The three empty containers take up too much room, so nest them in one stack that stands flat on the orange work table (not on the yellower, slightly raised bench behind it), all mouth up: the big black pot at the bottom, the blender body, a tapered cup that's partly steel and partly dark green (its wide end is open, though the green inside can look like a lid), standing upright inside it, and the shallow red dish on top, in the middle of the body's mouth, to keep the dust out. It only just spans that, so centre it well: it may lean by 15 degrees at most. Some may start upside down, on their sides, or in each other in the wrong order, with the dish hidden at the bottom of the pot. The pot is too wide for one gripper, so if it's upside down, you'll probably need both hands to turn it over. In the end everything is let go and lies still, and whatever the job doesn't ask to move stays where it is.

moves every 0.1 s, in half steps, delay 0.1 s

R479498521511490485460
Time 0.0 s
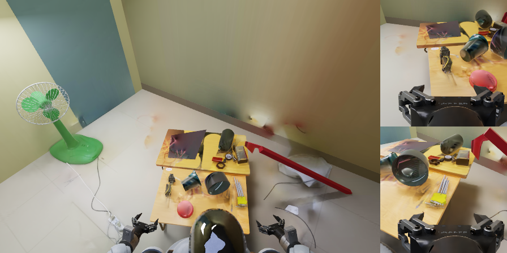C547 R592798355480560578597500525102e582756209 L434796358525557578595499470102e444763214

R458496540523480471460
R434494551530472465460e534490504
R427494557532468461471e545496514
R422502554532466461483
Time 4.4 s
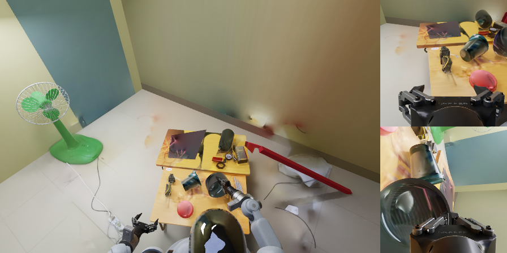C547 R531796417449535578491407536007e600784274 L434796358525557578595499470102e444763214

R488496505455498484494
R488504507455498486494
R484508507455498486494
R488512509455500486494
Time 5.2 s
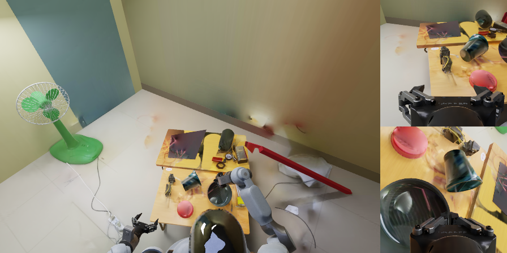C547 R527807413462587532476457587007e597775317 L434796358525557578595499470102e444763214

R500532504455500484494
R508538500457500482494
R512542499459500482494e499384600
R512536501469500485494
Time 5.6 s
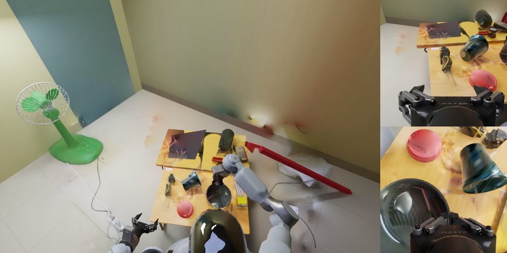C547 R525815409470595500472492596007e601757337 L434796358525557578595499470102e444763214

R512528507479500487494
R502524502486500493494e481464533
R500522502492500496494
R504510506
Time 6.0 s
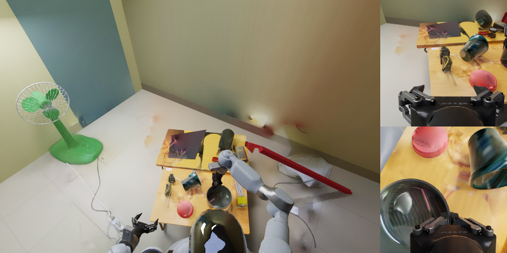C547 R526822409476596485472508596007e598746347 L434796358525557578595499470102e444763214

R504506504
R502506502
R502506502
R504506502
R504506502
R502506502e500492504
R502506502e500492504
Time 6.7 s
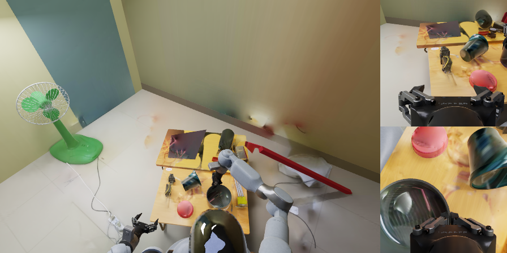C547 R526822409476596484472509596007e597745348 L434796358525557578595499470102e444763214

R504506502
R504506502
R504506502
R504506502500500498539
R504504502500500498539
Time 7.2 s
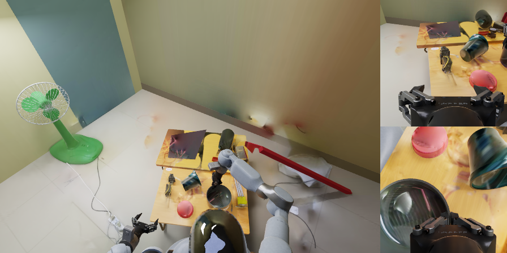C547 R527822409476596484472509596009e597744348 L434796358525557578595499470102e444763214

R508464508500500500532
R513422511500500502513e527436517
R507408522494514508500e525424521
R507418530486526511500
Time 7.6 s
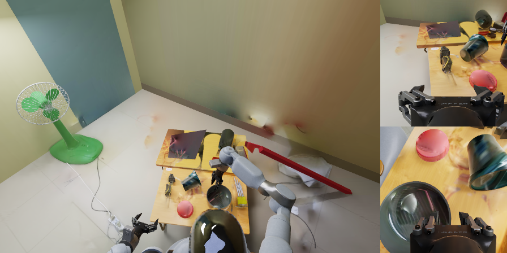C547 R527814409474595482473511596044e599739350 L434796358525557578595499470102e444763214

R493456524477538519500
R483482523471544523500
R475498517467546526500e490504504
R475500517467548524500e494506500
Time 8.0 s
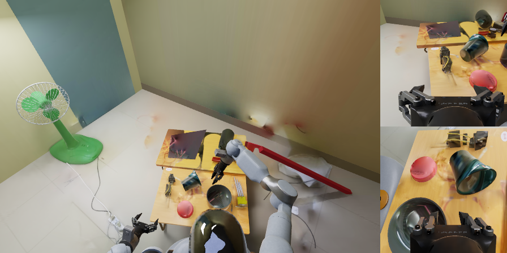C547 R524805413455586476497525597044e600735352 L434796358525557578595499470102e444763214

R483500521469548521500
R477498517469546523500
R475500515469546525500
R473498515469546525500e522496491
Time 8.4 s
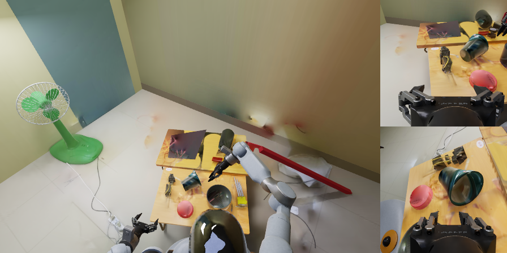C547 R519804417434571477522548585044e599737351 L434796358525557578595499470102e444763214

R473498515467546528500e536456498
R487508517467548520500
R491510518465550520500e536452496
R489510515461550522500e536472488
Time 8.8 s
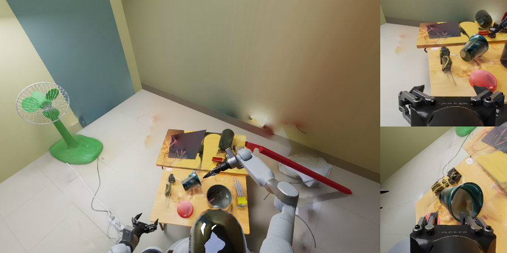C547 R511801421415552488533569564044e604735349 L434796358525557578595499470102e444763214

R488512509467542518500
R490512500477530513500
R490504494488514509500
R496502494
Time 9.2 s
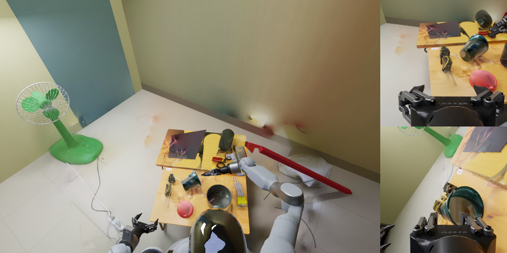C547 R509803424409541503538583539044e609733347 L434796358525557578595499470102e444763214

R498494500
R498494502
R498494502
R498494502
R500496502
R500496502
hold
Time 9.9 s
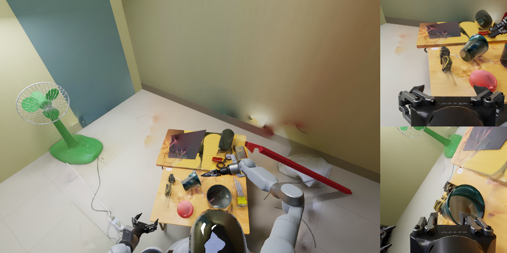C547 R509803423408540503538584538044e609734346 L434796358525557578595499470102e444763214

hold
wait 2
R466518510500502502500
R431538517500506504500
R416544508
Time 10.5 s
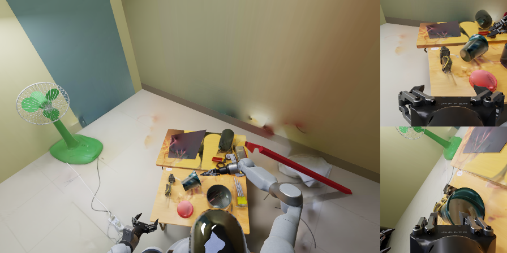C547 R505804426408539505538584538044e607735347 L434796358525557578595499470102e444763214

R430540499
R452526502e459502522
R462520500e467492520
R484518497
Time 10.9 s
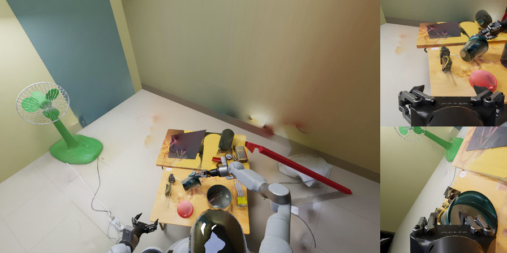C547 R492810426407537506536585537044e598739351 L434796358525557578595499470102e444763214

R496510500
R502504502
hold
hold
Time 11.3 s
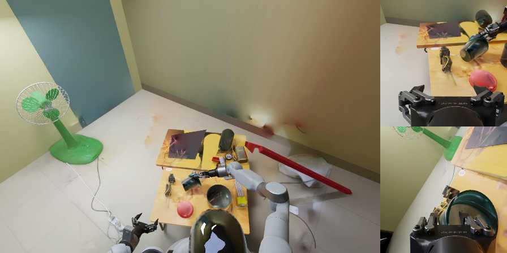C547 R490811426408538505537585537044e596738352 L434796358525557578595499470102e444763214

hold
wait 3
R500502500500500502460
R500502500500500502460
R502502500498500500467
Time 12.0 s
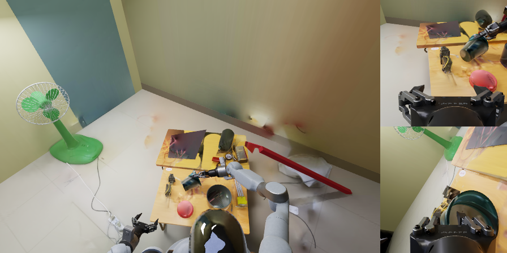C547 R490811426407537505537585538024e596738352 L434796358525557578595499470102e444763214

R502504498498500498486
R504506500500500498490
R504506500500500500490
R502506498500500500490
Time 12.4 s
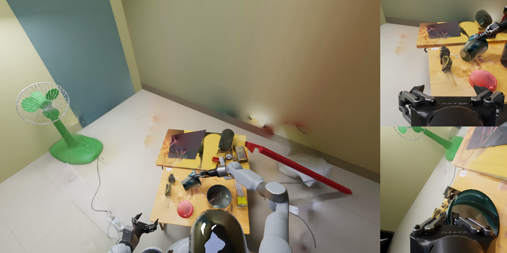C547 R490810426407537505536585537011e596738352 L434796358525557578595499470102e443763215

R506462498502500498490 L518512509494510504500
R510418496504498496490 L537522518490520508500
R541388476522482491490 L557530527487528513500e380496541
R560372463540470490490 L567538531483532515500e363496562
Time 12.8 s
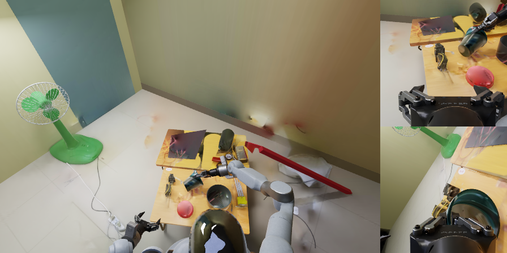C547 R494806424410543504540582541011e602732350 L438799361529562573592501462102e433762219

R580386450545464484490e581380474 L573540531483536515500
R586398444547460482490e573380467 L571540531483536515500
R581406438549458480490 L567554519479540519500e276354686
R577414442547460482490 L565554521479538519500e343378713
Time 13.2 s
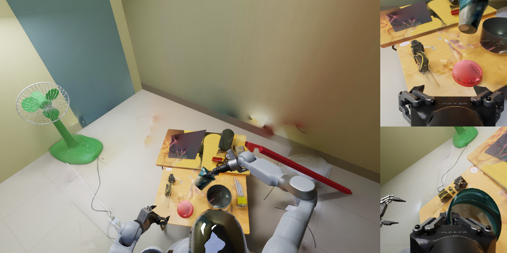C547 R512789413417556496536558573010e617713345 L453805368538573557580504441102e394748240

R565428439547460482490 L559548527481536519500
R557442439547460480491 L557544529481536519500
R543460438547460482491 L555542532483534519500e479430707
R533472436547458482491 L556546536481536521500e500420722
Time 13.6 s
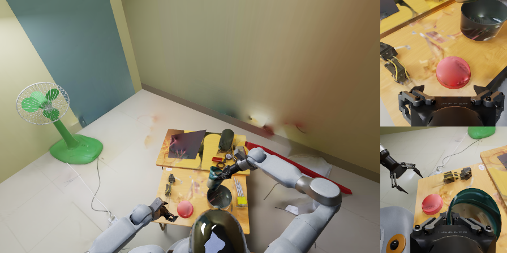C547 R527780402429571496519524595010e628699333 L466813372543582539565502424102e374733277

R523490435547460480490 L544548536481536525500e514410722
R515500437547460480490 L530550539481536529500e526402719
R509510434545458480491 L508542536485528527500e524402683
R507516432545458480491 L483532533491520526500e520404641
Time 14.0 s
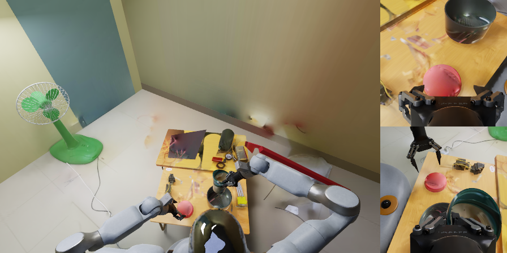C547 R535782391443582504492489599010e635695323 L478817373546584527554497416102e375729297

R503512442537466484491e526510453 L465522530495514524500e514412597
R500508450530472489491e522516459 L463512524499506518500e511434558
R495498474516484495491 L477504515500502508500
R489492488504494500490 L496502500
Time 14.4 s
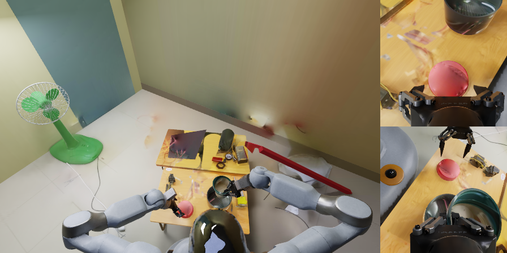C547 R538787381451586513468469589010e640695315 L475820377539590521548500412102e377718313

R492492498
R494492500
R494492500
R494492502
R494492502
R496494500
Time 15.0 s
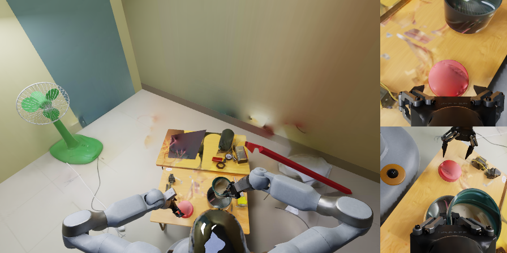C547 R537787380451586513467468589010e640696314 L475820377538590521548500412102e377717313

R498496500
hold
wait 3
R502546498494500498491 L531514517
R506592496488500495491 L563528531
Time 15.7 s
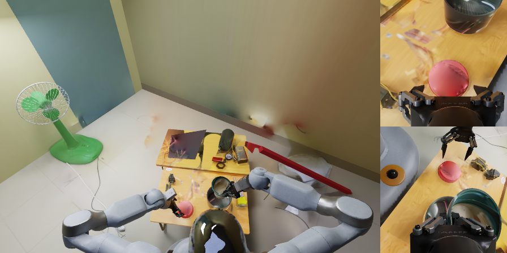C547 R536787381451586513467468589010e640696315 L476821378538590521548500412102e378718315

R508618492488500495491 L559544525
R506614494494500498491e489552529 L535554518
R506586494e495548514 L516550509e526502541
R502562492 L512540505e522492537
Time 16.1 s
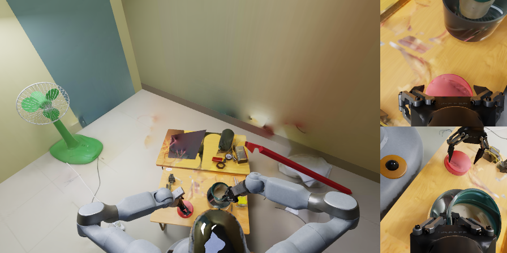C547 R537806380453588509466472590010e637701322 L486829383539590521548500412102e385723326

R498530496 L500520504
R500512498 L496508502
R502506498
R502504498
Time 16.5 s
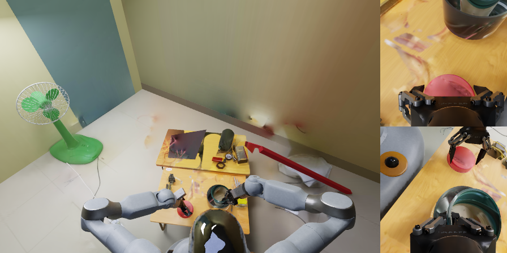C547 R537811380452588508466473590010e636705323 L487833383538590521548500412102e387723330

R500504498
R500504498
R502504498
R502504498
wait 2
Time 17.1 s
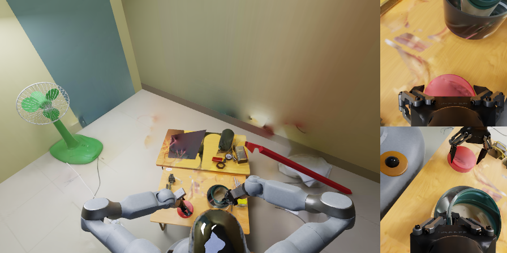C547 R537811380453588508466473590010e636705323 L487833383538590521548500412102e387723330

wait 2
R500504500
R498510500
R498514500
R498516500
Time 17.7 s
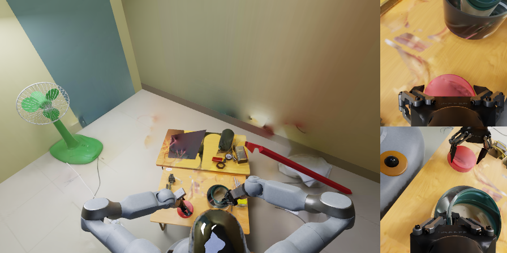C547 R537812380452587509466473590010e636705323 L487833383538590521548500412102e387723330

R500500500
R500500500500500500490
hold
hold
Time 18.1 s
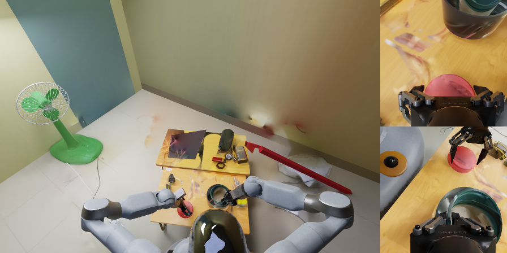C547 R536813380452587508466473590011e636705324 L487833383538590521548500412102e387723330

hold
R500500500500500500530 L500500500500500500460
R500500500500500500530 L500500500500500500460
R502502500500500500526 L500500500500500500460
R502502500500500500509 L500500500500500500460
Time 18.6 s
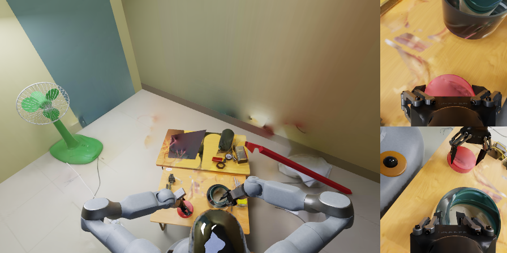C547 R536813380452587509466472590035e636705324 L487833383538590521548500412097e387723330

L500500500500500500460
hold
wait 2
R514474495 L502456500500498498490
R526448493 L504414500498498496490
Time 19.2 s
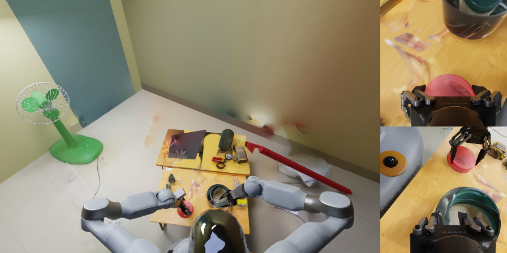C547 R537812380452587509466472590039e636705322 L487832383538590521548500412097e387722329

R526424495498502508500 L523404513487488475490
R522412497497504516500 L535420520476476457490
R504438500493510530500 L523444531474470453490e485486479
R480464501490512540500e518530459 L525454529474470451490e491494486
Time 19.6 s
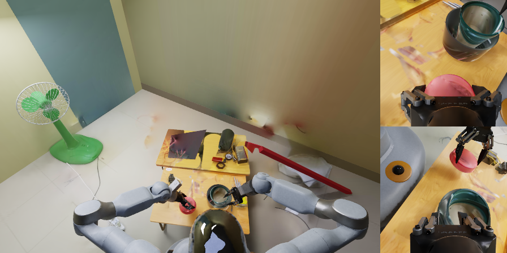C547 R541799378445583507470472591039e641703313 L492815384555582515555477420097e383718324

R476486497486514543500e511538471 L521462525472470453490
R476490497484514545500 L523464525470470455490
R478492497484514545500 L525464525470470453490
R480492497486514543500 L525462523472470453490
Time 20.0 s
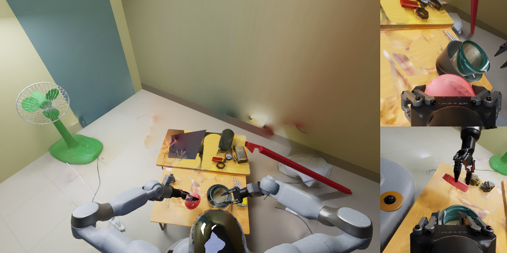C547 R535793377422562506487474596039e643708307 L499805389578561513556442441097e382719322

R478492495486514543500 L525464521470470453490
R476494493484514543500 L527464521470472451490
R476498491482514541500 L529466521472472451490
R476496491484512543500e492548506 L531466517470472453490
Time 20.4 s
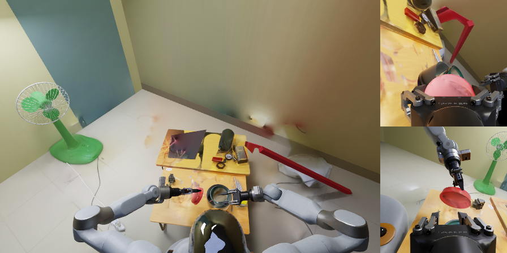C547 R529789377407534510504482598039e643714307 L504796394592533522539414468097e382725320

R476496491484512543500e490556504 L533464515470474453490
R476496493484512541500 L533460517472474451490e512554489
R478498493487508533500 L529470513476478459490e511552487
R482500493491506526500 L524474509480482467490
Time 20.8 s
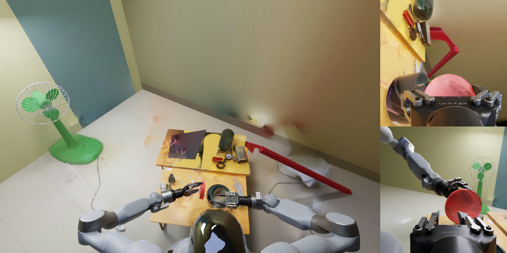C547 R525786376402507516516495599039e641723308 L510789399593508536511401493096e384733319

R490500496495504514500e496532492 L516482501489490482490
R496504496e499520486 L510492496498498494490
L504496498
hold
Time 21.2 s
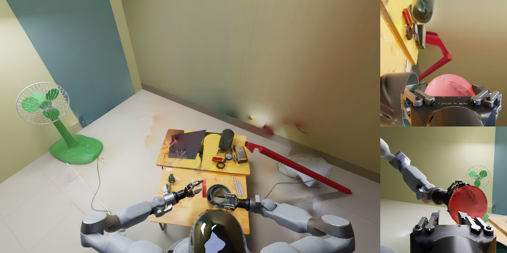C547 R523786376402499518518500598039e640728309 L512786400591500542501400500096e385737319

hold
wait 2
R478494507500498498495
R455490516500498496495
R445484517
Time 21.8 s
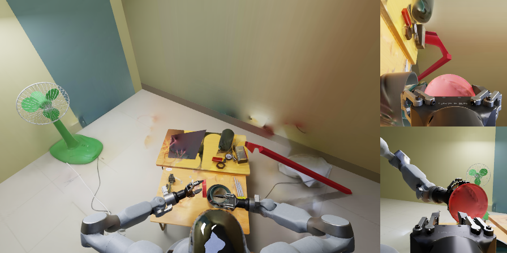C547 R521787376402500518518501598038e640729309 L512786399591500542500400499096e385737319

R452488510e488528507
R462496506e492532496
R468496505
R480496503
